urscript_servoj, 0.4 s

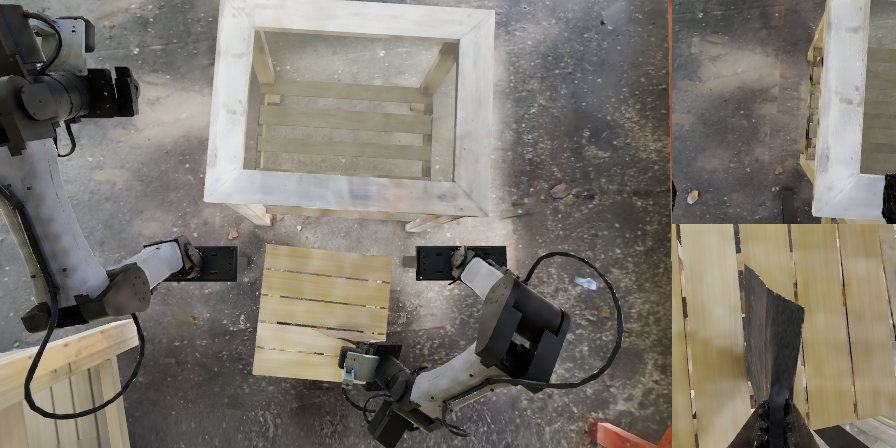R joints 146 102 54 -42 31 65, -185 -76 19, 30 43 -85, 95 -22 22, 8. L joints 12 77 99 -84 6 10, 276 352 315, 48 1 -88, 1 -100 0, 94. Camera 6 9 941, 9 -3 -100, 0 -100 3
servoj([2.5413, 1.7863, 0.9479, -0.7252, 0.5463, 1.1352]) # right
rq_move(233) # right
servoj([0.2131, 1.3357, 1.7363, -1.4668, 0.1031, 0.1679]) # left
rq_move(0) # left

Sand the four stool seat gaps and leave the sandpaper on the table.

servoj([2.5411, 1.8315, 0.9116, -0.6400, 0.5434, 1.1354]) # right
rq_move(255) # right
